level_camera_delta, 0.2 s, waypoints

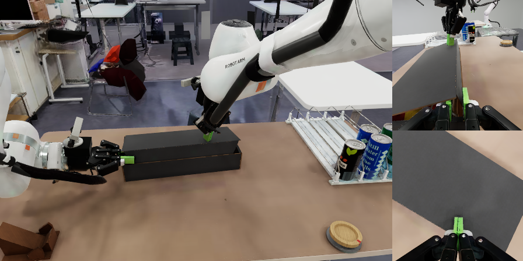R 35 446 706, -17 97 19, 76 1 65, 0. L -191 481 647, 97 12 19, 18 9 -98, 15. Camera 564, 0 52 86, 100 0 0

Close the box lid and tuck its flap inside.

R500500500500500500499 L470494493500500500499
